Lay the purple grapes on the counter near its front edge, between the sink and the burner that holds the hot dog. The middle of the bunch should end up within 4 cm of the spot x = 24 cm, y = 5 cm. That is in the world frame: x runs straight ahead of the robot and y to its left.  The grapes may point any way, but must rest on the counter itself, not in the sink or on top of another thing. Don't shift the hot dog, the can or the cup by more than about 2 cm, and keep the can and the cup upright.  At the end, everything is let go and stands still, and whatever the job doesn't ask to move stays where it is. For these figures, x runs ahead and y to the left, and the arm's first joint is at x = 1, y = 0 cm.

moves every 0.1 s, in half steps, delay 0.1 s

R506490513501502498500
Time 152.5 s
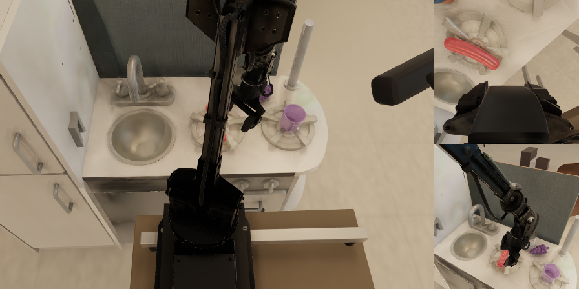C557 R513652361479596482432499574050

R513482529
R523482548505502496500
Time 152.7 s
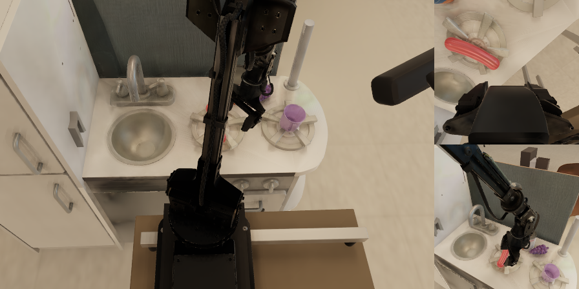C557 R514651363478596482432499573050

R535488564506506494500
R530496552505506496500
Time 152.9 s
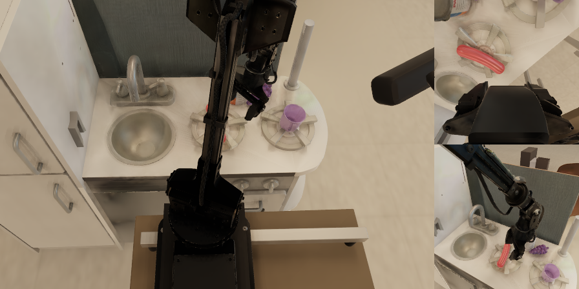C557 R517648369480597486433497574050

R529506549503506495500
R532510556503506495500
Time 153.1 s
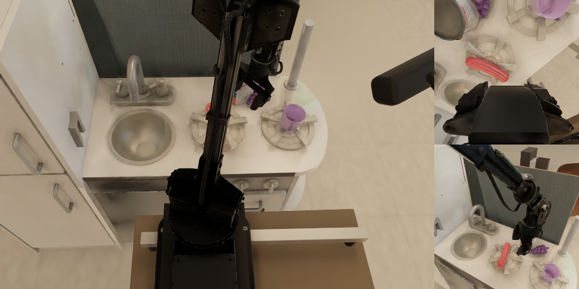C557 R519648374481597487434497575050

R534510561503506495500
R535518560503506495500
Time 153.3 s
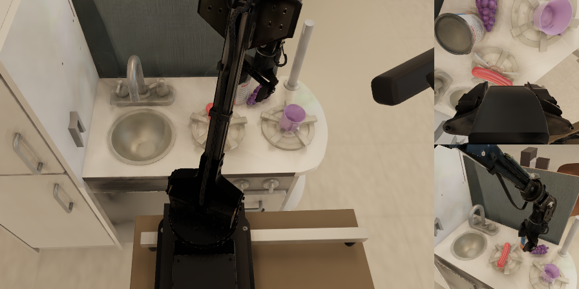C557 R523648380482598489435496576050

R536522562503506495500
R533524559503506495500
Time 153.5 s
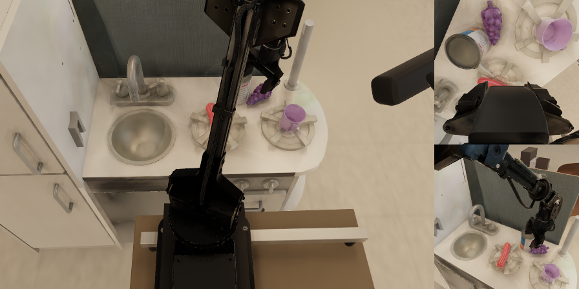C557 R526650386483598491436496577050

R530532557503506495500
R530538557503508495500
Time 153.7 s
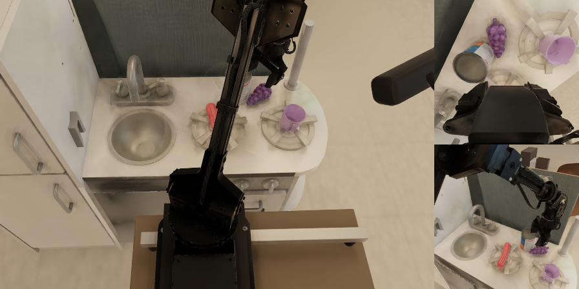C557 R529651392484599493437495578050

R527540553502508497500
R522546538502506497500
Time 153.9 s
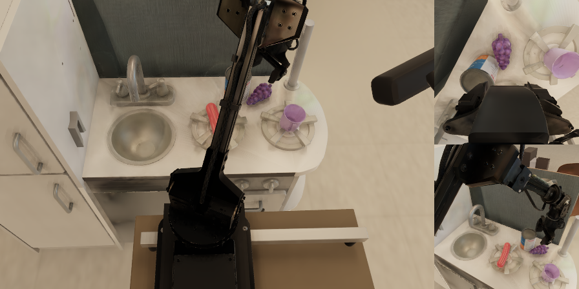C557 R531654396485599495439495579050

R513546529502504497500
R510542519500504496500
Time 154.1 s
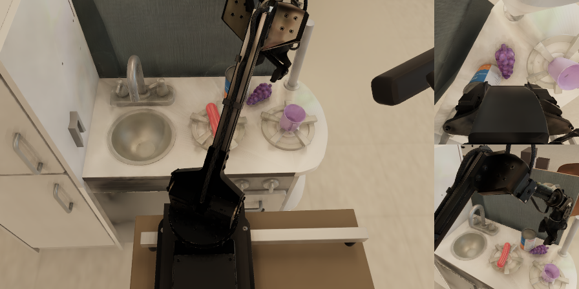C557 R533659400485599495440495580050

R506534517
R505524515502504497500
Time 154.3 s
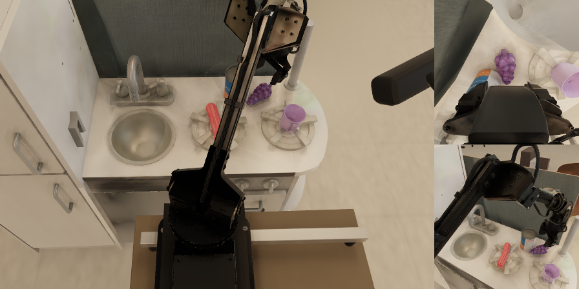C557 R534662401485599495441496580050

R502522508
R500522507
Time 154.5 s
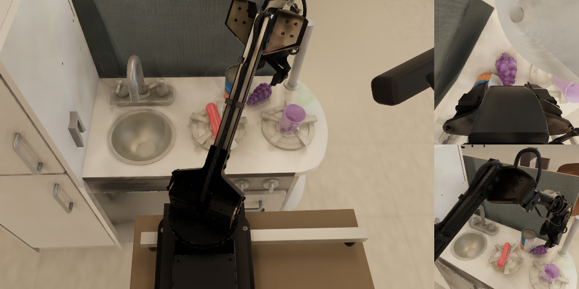C557 R534663402486599495441495581050

R500522504
R499522506
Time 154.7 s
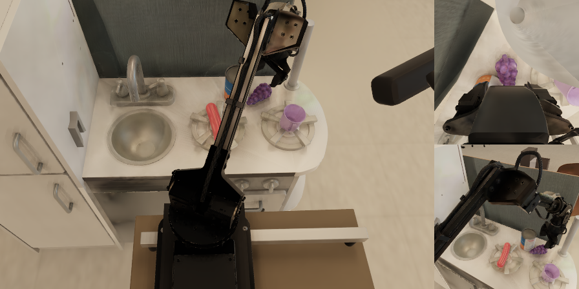C557 R534665402486599495441496581050

R499522506
R499520506
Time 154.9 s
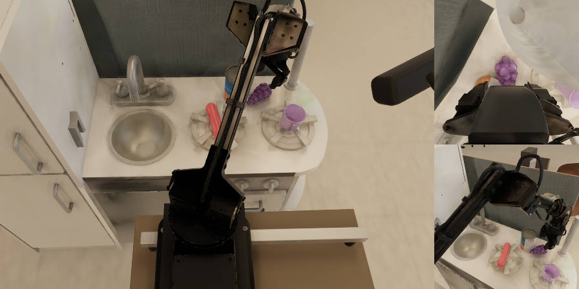C557 R534666402486599495441496581050

R497514505
R497510505
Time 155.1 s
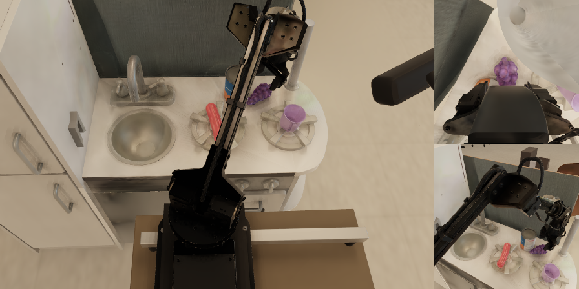C557 R534667402486599495441496581050

R499506506
R497506505
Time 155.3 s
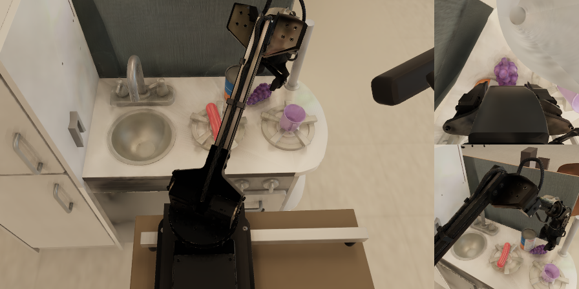C557 R534667402486599495441496581050

R497506505
R497506505
R498504503
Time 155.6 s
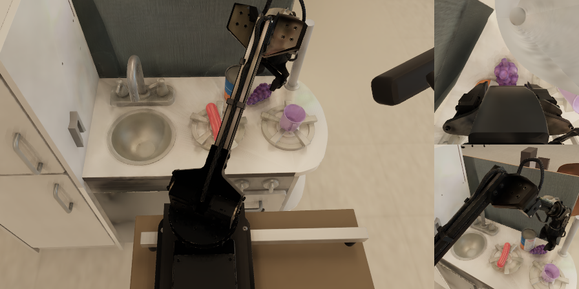C557 R534668402486599495442496581050

hold
hold
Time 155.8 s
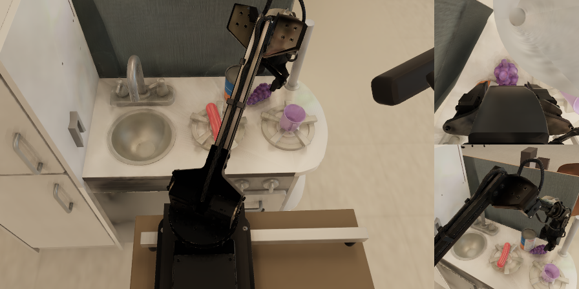C557 R534668403486599496442496581050

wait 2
R496512502
R490524506501500498500
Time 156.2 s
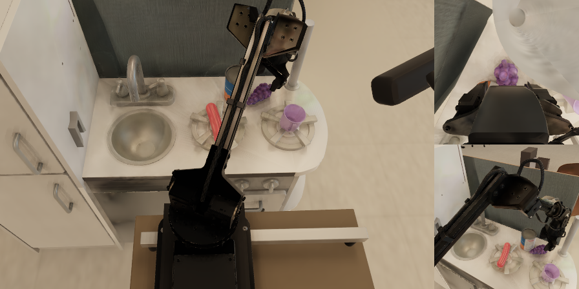C557 R535668403487599496442496582050

R489542503
R493548500501498498500
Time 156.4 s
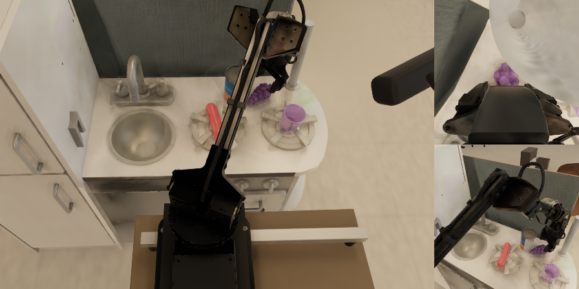C557 R535671403487599497443495582050

R491546499
R489538498
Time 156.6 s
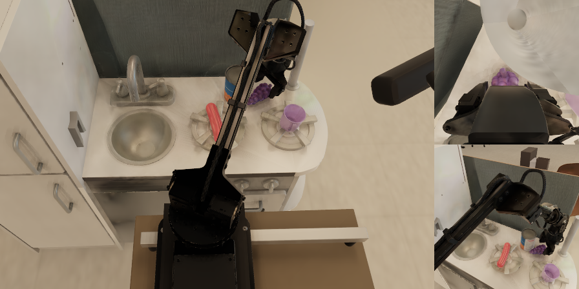C557 R535677403488599497444496582050

R493524500
R493514500
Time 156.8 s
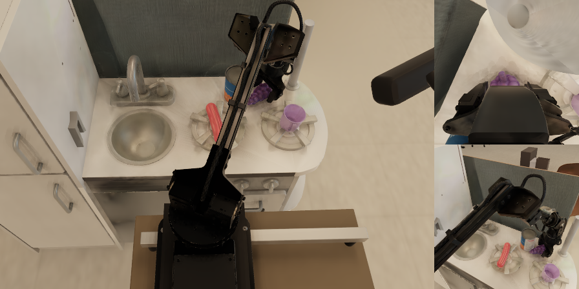C557 R534679403488599497444496582050

R492506502500498500460
R495502501500498500460
